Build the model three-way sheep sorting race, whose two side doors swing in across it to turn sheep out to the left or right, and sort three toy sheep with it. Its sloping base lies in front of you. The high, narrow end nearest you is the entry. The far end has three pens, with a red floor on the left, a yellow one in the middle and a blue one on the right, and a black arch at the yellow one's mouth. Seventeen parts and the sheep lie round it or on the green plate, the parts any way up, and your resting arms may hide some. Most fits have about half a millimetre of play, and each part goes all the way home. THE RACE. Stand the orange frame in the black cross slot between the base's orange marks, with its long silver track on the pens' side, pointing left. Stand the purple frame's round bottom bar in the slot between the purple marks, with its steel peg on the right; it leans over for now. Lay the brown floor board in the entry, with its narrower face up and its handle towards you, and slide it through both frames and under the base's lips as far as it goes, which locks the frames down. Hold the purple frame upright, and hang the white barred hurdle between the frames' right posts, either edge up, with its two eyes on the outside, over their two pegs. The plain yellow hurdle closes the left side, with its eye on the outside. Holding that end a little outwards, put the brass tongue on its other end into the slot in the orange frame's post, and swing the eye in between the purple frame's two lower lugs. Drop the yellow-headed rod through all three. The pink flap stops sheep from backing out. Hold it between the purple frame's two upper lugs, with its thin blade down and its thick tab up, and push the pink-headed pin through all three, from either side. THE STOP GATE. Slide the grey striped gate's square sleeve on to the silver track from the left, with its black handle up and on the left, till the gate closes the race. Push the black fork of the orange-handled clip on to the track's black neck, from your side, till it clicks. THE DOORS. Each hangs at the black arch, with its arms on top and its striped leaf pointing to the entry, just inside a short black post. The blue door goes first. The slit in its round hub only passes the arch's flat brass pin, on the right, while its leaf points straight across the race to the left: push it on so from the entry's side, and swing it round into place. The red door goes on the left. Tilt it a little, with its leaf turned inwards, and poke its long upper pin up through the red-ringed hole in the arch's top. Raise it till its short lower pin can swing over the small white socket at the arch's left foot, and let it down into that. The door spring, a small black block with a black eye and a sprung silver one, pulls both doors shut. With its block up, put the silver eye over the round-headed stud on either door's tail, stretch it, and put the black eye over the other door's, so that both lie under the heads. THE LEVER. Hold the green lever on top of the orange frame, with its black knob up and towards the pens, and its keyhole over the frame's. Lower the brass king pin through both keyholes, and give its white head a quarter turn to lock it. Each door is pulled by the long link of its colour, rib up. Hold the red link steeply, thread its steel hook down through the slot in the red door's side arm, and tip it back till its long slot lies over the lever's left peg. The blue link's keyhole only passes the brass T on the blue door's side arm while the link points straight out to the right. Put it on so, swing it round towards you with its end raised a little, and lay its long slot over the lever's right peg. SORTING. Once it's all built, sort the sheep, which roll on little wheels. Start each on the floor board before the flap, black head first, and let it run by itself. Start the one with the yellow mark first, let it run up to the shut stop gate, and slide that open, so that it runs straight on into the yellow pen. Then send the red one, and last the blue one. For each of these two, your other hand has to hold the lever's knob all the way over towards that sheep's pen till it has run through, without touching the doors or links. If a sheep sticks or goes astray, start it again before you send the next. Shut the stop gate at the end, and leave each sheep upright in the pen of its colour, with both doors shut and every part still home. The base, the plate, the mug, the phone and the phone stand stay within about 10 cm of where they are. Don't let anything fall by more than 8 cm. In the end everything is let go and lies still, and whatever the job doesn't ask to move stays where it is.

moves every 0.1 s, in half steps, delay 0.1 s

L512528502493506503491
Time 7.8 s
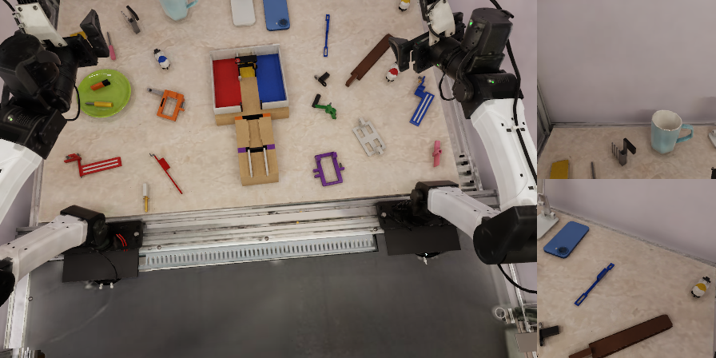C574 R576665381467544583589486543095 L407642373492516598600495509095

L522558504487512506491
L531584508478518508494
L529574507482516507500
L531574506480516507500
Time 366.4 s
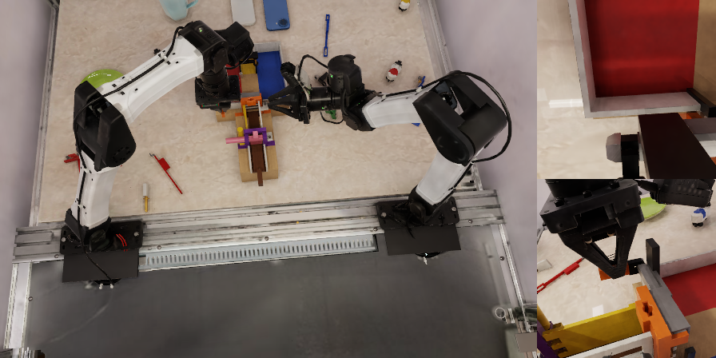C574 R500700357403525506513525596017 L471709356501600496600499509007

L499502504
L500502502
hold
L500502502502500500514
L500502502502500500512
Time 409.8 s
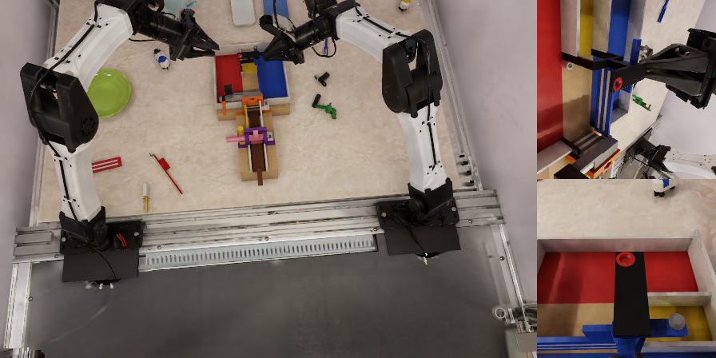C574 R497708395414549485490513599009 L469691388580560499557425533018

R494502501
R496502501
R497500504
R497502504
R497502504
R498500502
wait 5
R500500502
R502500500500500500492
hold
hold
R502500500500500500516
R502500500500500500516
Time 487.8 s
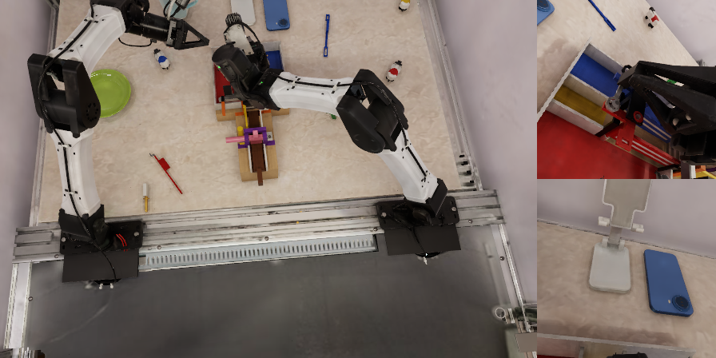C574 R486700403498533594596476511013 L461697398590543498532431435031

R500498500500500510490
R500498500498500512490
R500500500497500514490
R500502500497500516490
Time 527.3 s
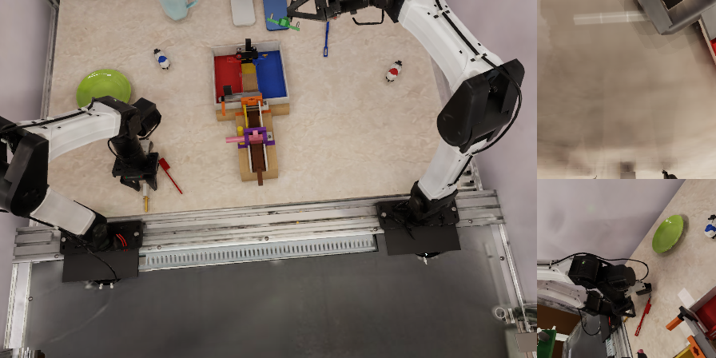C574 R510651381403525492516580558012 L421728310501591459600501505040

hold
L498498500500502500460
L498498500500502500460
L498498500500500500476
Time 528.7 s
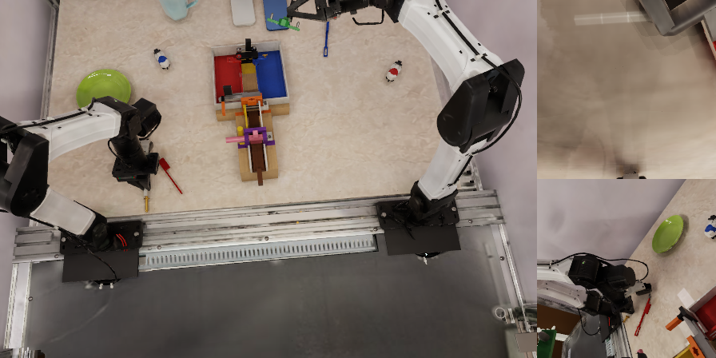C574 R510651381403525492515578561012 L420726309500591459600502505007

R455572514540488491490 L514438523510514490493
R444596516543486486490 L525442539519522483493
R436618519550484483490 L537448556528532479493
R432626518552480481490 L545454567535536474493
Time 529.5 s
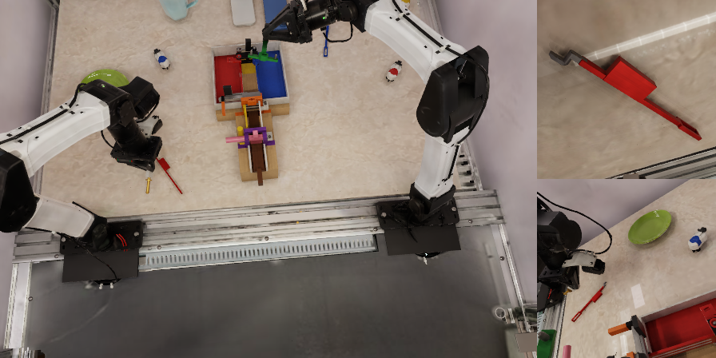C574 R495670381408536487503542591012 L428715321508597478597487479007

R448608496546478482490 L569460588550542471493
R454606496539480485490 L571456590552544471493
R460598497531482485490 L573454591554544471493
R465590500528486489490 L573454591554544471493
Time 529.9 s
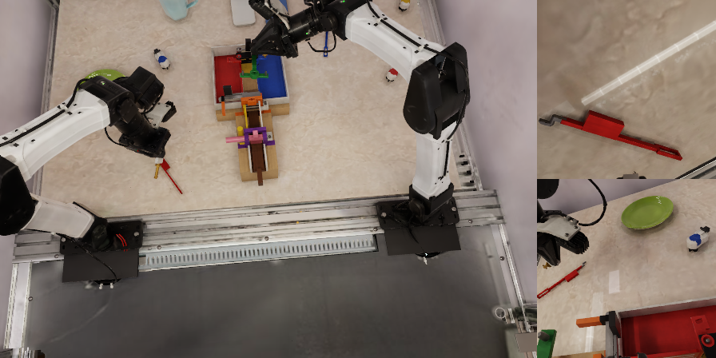C574 R489681379411543484495524597012 L435711329515599492589483459007

R473580501522488490490 L577450589556542472493
R478576500518492493490 L581446592558542472493
R484576499510496492490 L583440591560542472493
R488578498505498493490 L583436591562542473493
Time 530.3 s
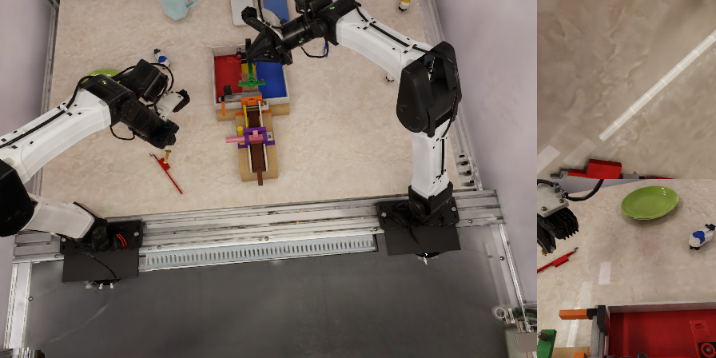C574 R487685379412545484490515598012 L442708337524597507578485440008

R491584492500498490490 L585434589564542473493
R494586491498498489490 L585430589566542474493
R493576493496500489490 L588426587566540474493
R493570493496500489490 L588422585568540474493
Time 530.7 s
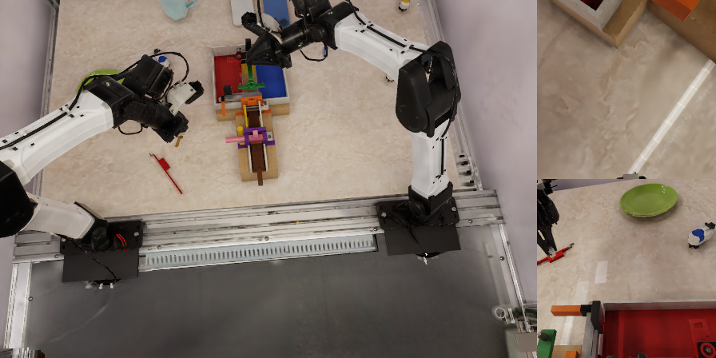C574 R487688379412545485490514599012 L449706344532593519567492426008

R493564493496500489490 L585422579566538474493
R493562493496500489490 L582422572564536475493
R493562493496500489490 L578424563561532477493
R493562493496500489490 L569430555555528480493
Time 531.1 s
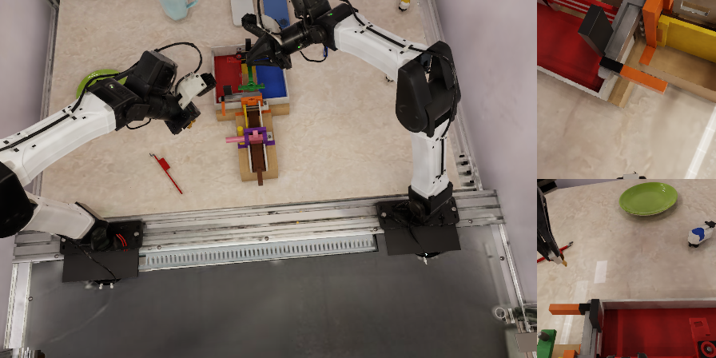C574 R487689379412545485490513599012 L458700351542585532553506415008

R493556493496500491490 L560434548550524481493
R497540495497500493490 L549442542542518483493
R500514500 L544446537537516485493
R501492504 L543448530533514486493
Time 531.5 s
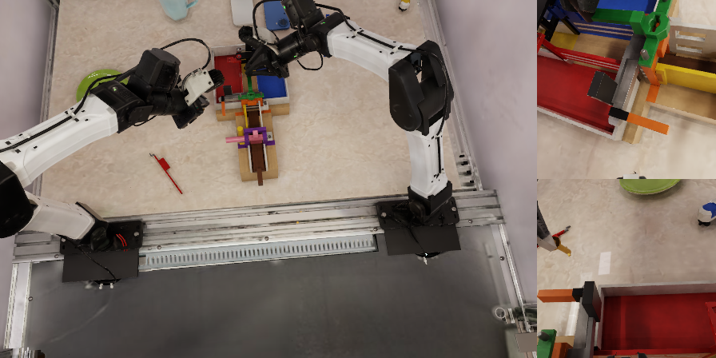C574 R486698377415549483490517598012 L463696355549577540544517412008

R499488504 L542450528533514486493
R502488502 L540452528531512485493
R500488502 L540452528531512485493
R500488502 L538452525529510485493
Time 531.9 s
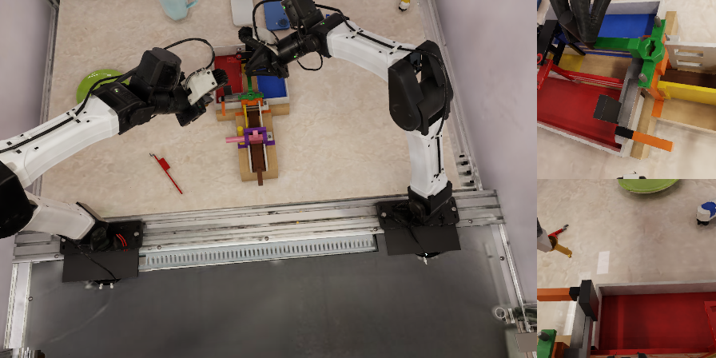C574 R486698377415550484490516598012 L466694357553573543539524411008

R502490502 L534456525525508486493
R502490502 L529460522521506488493
R500490502 L525464519519504487493
R500490500 L523466518517504487493
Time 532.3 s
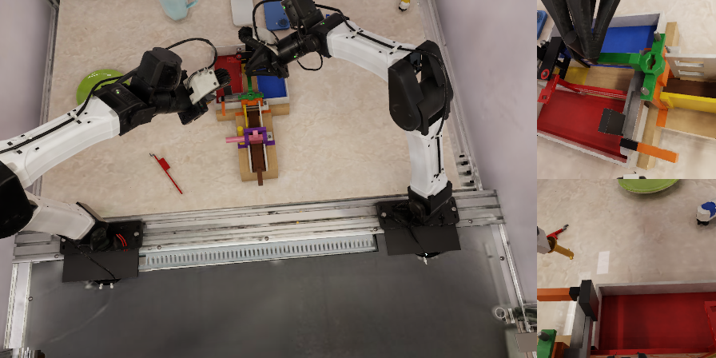C574 R486698377415550484490516598012 L467693357554571545538527411008

R498490500 L523466518517504487493
R500490500 L521466518516504489493
R500490500 L521466516514502488493
R500490500 L518472513512502490493
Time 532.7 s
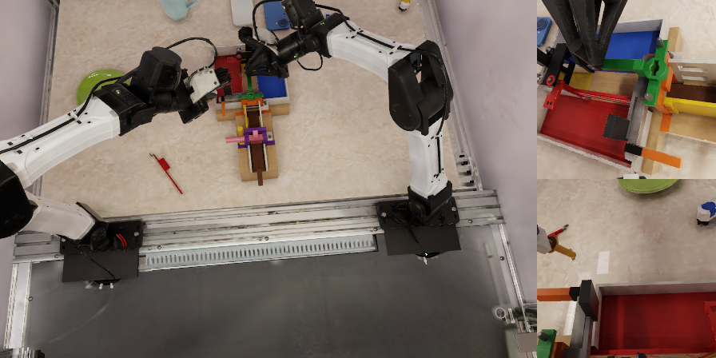C574 R486698377415550484490516598012 L468691359556568547537530412008

R498490500 L513478508508502491493
R498490500 L507484507505500495493
R500490500 L504490503
R500490500 L502494500
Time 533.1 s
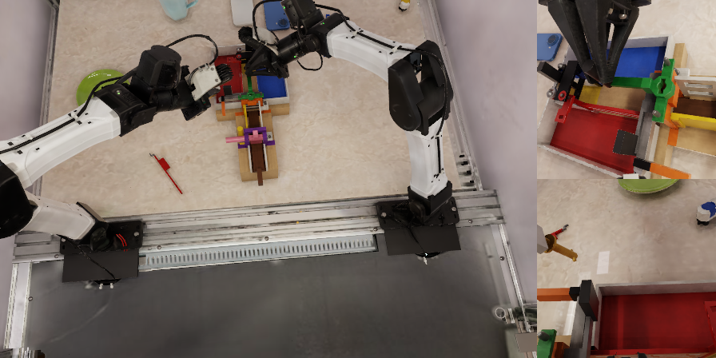C574 R486698377415550484490516598012 L470689360558565549538532413008

R500492500 L500496500
R498492498
R500492498
R500494498
R500494500
R500494498
hold
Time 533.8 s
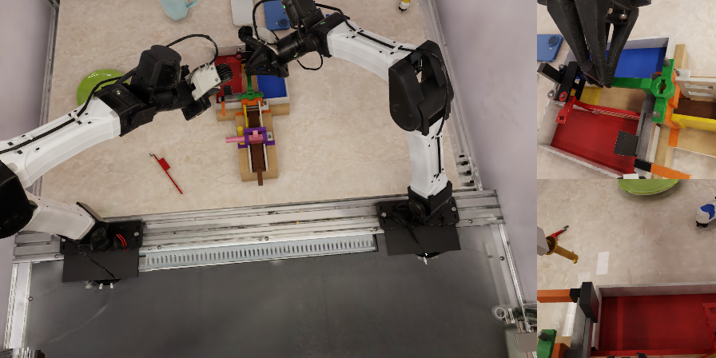C574 R485697377415549484490516598012 L470689360558565549538532413008

hold
hold
hold
R500504500
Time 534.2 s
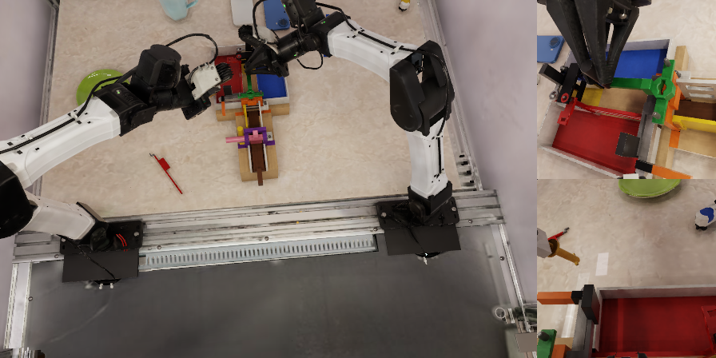C574 R485696377414549484490515598012 L470688360559564549538532413008

R500504500
R500504500
hold
hold
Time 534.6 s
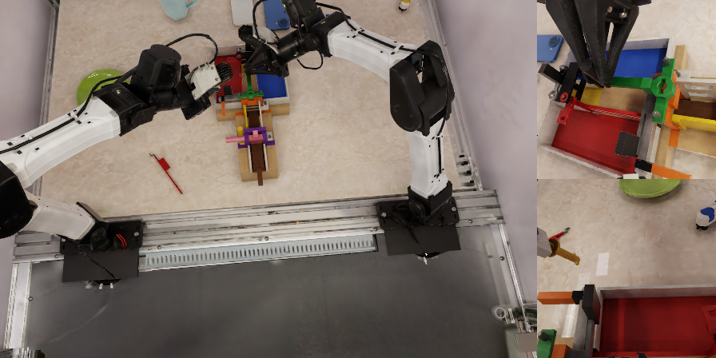C574 R485696377414549484490515598012 L470689360558565549538532413008

hold
R500506500
R500508500
R500512500
R500514500
R500518500
R500520500
R502522500
R502526500498500498490
R502526500
R500526498
R500526498
R500526498
R502526500
R502526500
R502526500
R500526498
R502526498
R502524498
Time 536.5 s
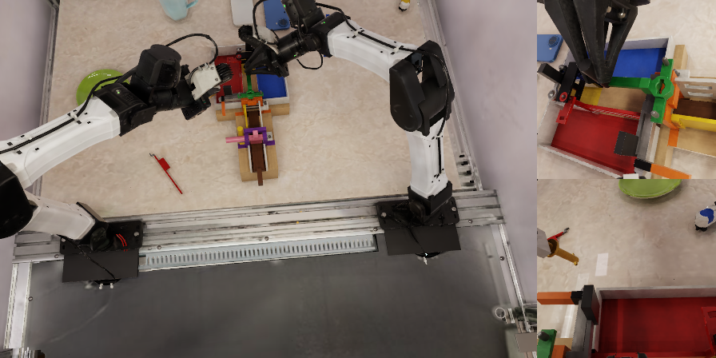C574 R485697377414549484490515598012 L470689360558565549538532413008

R502518500
R500512500
hold
hold
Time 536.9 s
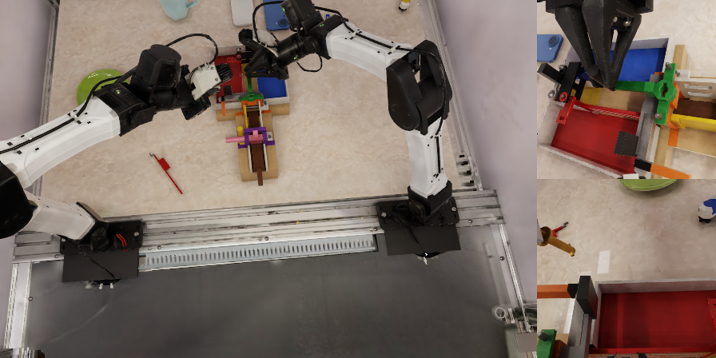C574 R486699377415550483490516598012 L470689360558565549538532413008

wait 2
L525480498487510492493
L550458495474518485493
L569438502466528477493
L574446508458532474493
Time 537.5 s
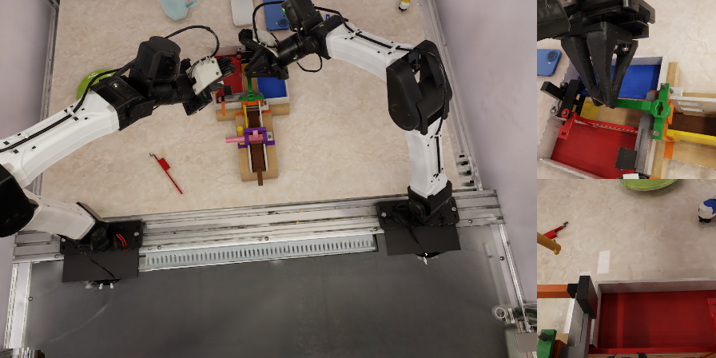C574 R486700377415550483490516598012 L475681360565562545535528411008

L559488509449534476493
L551516509445534478493
L546542504447534478493
L542552502449534476493
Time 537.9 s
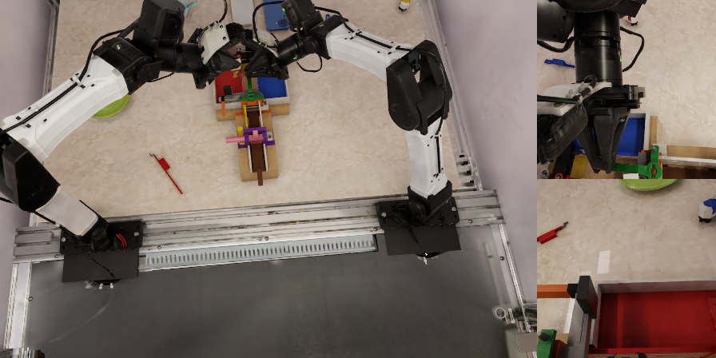C574 R486700377415550483490516598012 L485671365579556525525509404008

L530548493462526483493
L521546496470520486493
L514538499477514490493
L513534505481510490493
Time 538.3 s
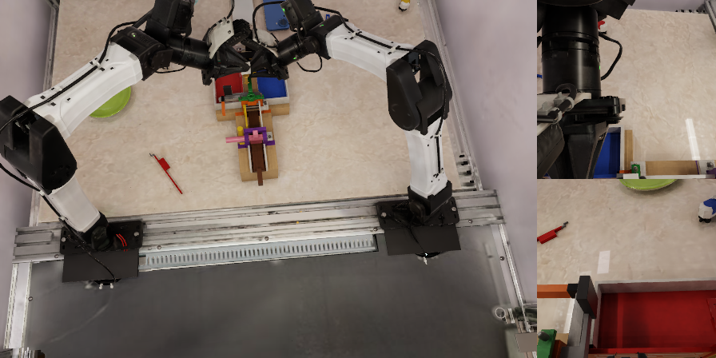C574 R486700377415550483490516598012 L490676365585552506513491401008

L510538510485508493493
L507542507489504496493
L505540505490504498493
L504536503492504499493
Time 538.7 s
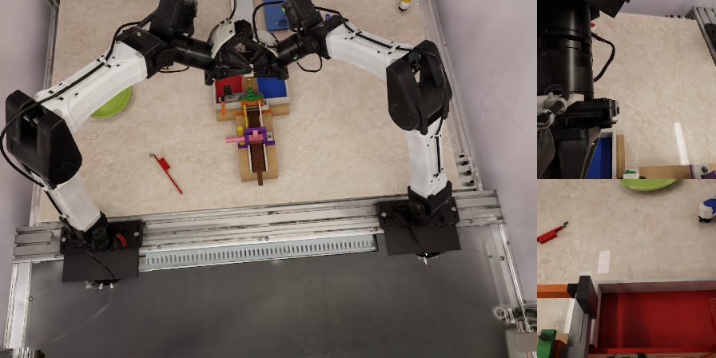C574 R486700377415550483490516598012 L491678366587550503511487401008

L500542500492504501493
L498550498489502502493
L498556498489502504493
L497556495489502504493
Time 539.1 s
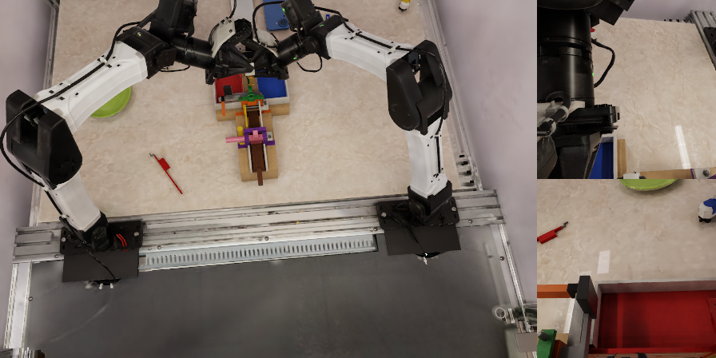C574 R486700377415550483490516598012 L491677366587548503510488401008

L496552497489502504493
L498548498489502504493
L498546498489502504493
L498546498489502504493
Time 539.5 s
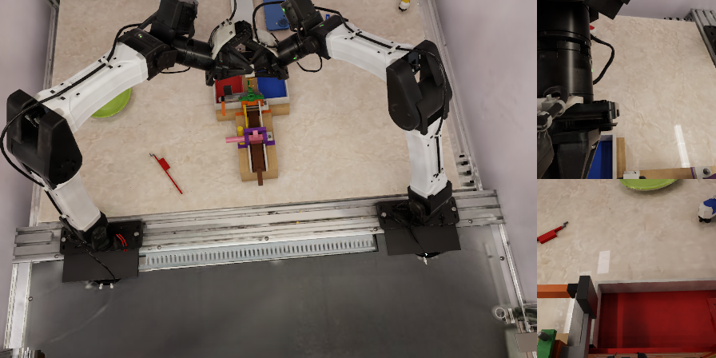C574 R486700377415550483490516598012 L491678366587549503510487401008

L498546498489502504493
L496544497489502504493
L496532497493500503493
L498512500
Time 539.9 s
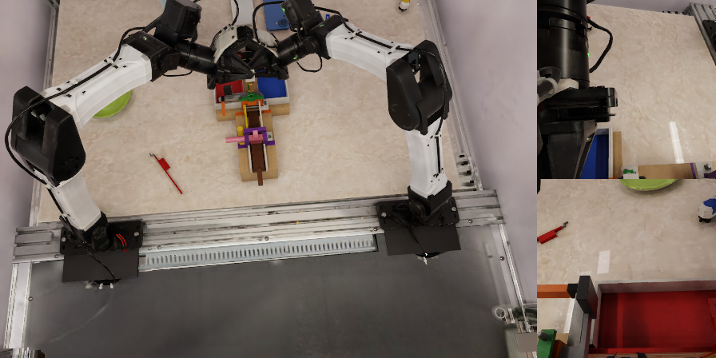C574 R486700377415550483490516598012 L491685365586551499510482402008

L498496502
L500488502
L500488502
L500490500
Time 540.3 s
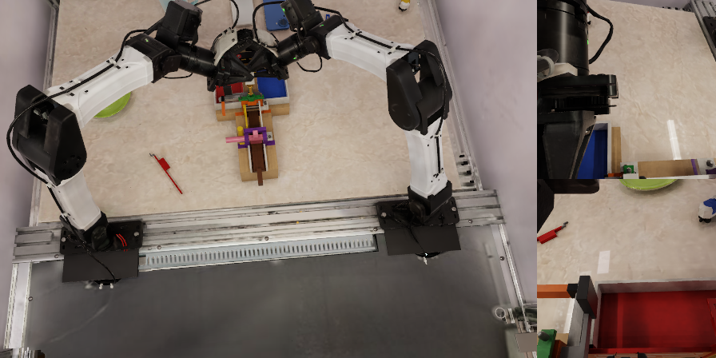C574 R486700377415550483490516598012 L491686365586551500510482402008

L500490500
L500490500
L500492500
L500492500
L500492500
L500492500
L500494500
L500496498
L500498498
L500500498
hold
L500502498
L501506496
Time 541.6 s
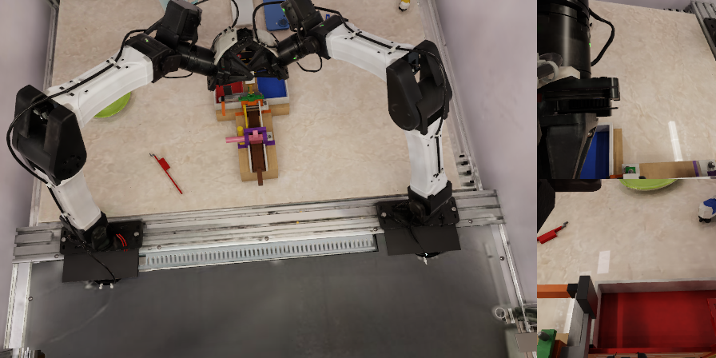C574 R486700377415550483490516598012 L491685366587550500510483402007

L499510496
L499512494
L499512494
L501510496
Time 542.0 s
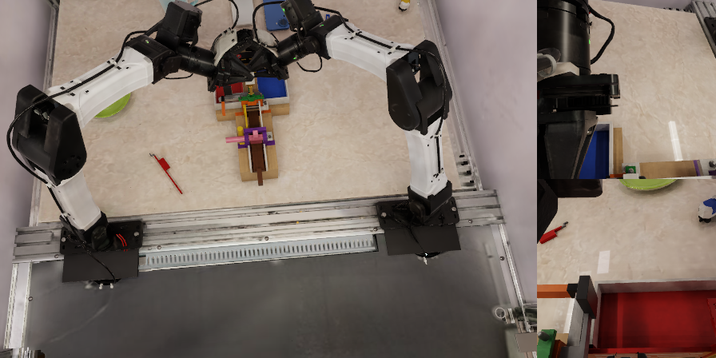C574 R486700377415550483490516598012 L491686365587550500510483402007

L501508496
L501508496
L501508494
L501510494
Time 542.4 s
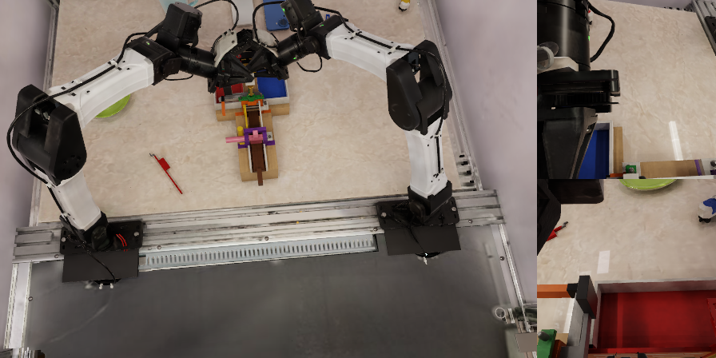C574 R486700377415550483490516598012 L491687365587550500510483402007

L501508494
L501510494
L501510492
L501512492
